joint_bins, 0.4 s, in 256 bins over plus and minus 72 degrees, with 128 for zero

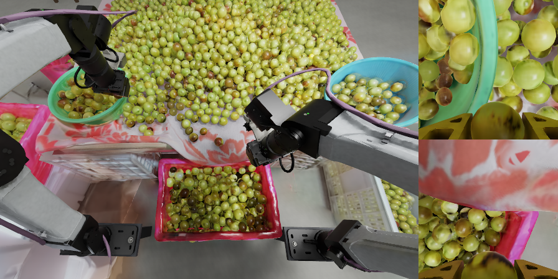R joints 38 87 58 -51 3 14, 232 -139 460, 17 5 -98, 40 -91 2, 31. L joints -5 112 97 -64 -9 -1, 414 303 508, 20 13 -97, -3 -99 -14, 30. Camera 55 -1 940, 42 2 -91, 2 -100 -2

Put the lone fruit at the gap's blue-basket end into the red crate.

162 143 83 200 152 153 74 148 141 130 146 148 147 72
